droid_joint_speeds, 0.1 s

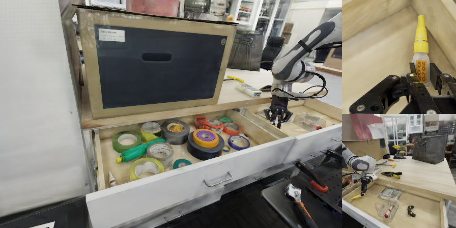R joints -30 37 12 -118 -2 128 15, 436 -118 -105, -40 23 -89, 53 85 -2, 26. Camera 33 704 313, 78 -41 -48, -42 -90 9

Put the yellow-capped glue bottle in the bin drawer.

[0.01, 0.02, -0.01, -0.01, 0.00, 0.05, 0.01, 1.00]
